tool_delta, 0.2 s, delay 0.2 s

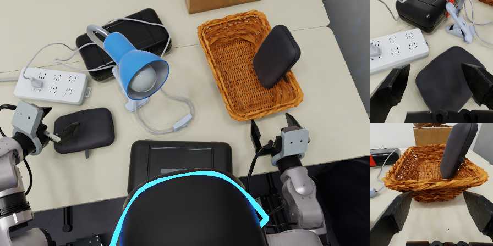R 203 612 220, -19 21 96, 98 -1 19, 81. L -295 618 230, 39 55 74, 89 -1 -46, 81. Camera 689, 0 94 33, 100 0 0

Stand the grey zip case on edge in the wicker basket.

R497487507501499500501 L500500500500500500501
